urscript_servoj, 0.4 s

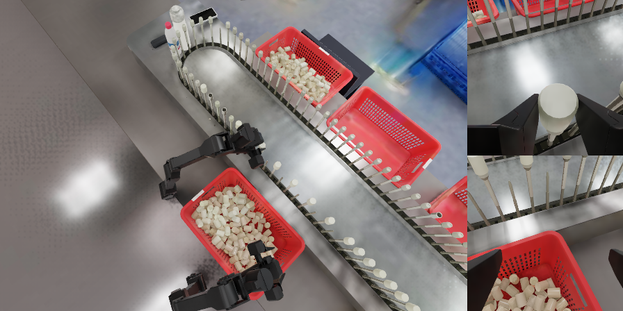R joints 0 83 114 -69 0 0, 356 -235 410, 78 0 -63, 0 -100 -1, 86. L joints -5 107 130 -62 -2 -2, 487 198 376, 78 -4 -62, -4 -100 0, 23. Camera 241 -93 1342, 12 29 -95, 93 -36 1
servoj([-0.0001, 1.4535, 1.9871, -1.2125, 0.0023, 0.0083]) # right
rq_move(0) # right
servoj([-0.0813, 1.8728, 2.2768, -1.0751, -0.0267, -0.0283]) # left
rq_move(186) # left

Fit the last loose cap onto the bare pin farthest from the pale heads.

servoj([-0.0821, 1.8072, 2.0971, -0.9574, -0.0248, -0.0305]) # left
rq_move(255) # left
